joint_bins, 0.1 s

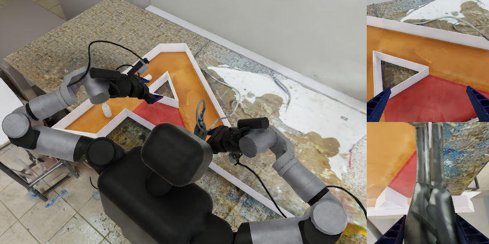R joints -102 -74 68 -121 -125 47 68, 293 40 162, 0 67 -74, -100 0 0, 62. L joints 67 78 101 -140 107 50 73, 343 316 224, 79 -22 -57, -27 -96 -1, 103. Camera -174 -234 1039, 46 35 -82, 61 -79 0

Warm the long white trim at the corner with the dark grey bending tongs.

128 128 128 128 128 128 128 145 128 128 128 128 128 128 128 255
